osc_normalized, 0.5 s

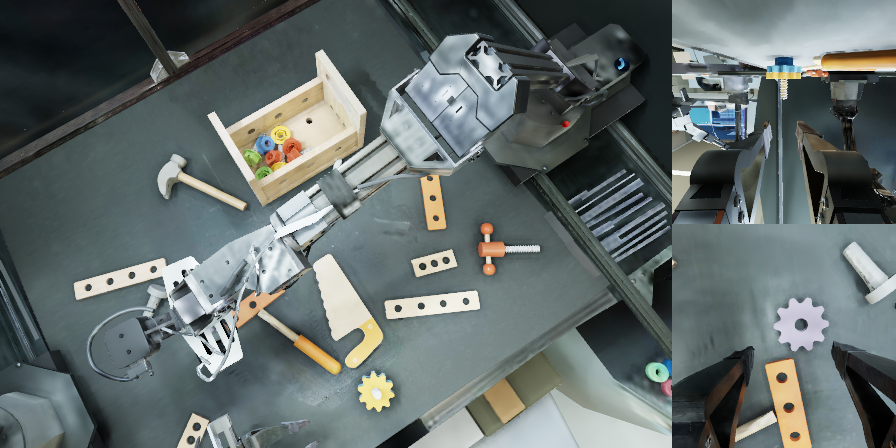R -5 163 56, 4 39 -92, 100 -8 1, 60. L -216 110 79, -12 -98 -17, 99 -12 0, 22. Camera -120 -7 713, 20 -12 -97, -55 -84 -1

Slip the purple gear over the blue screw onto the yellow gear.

[0.048, 0.041, -0.069, 0.013, -0.002, 0.001, -1.00, 0.000, 0.000, 0.000, 0.000, 0.000, 0.000, 0.26]
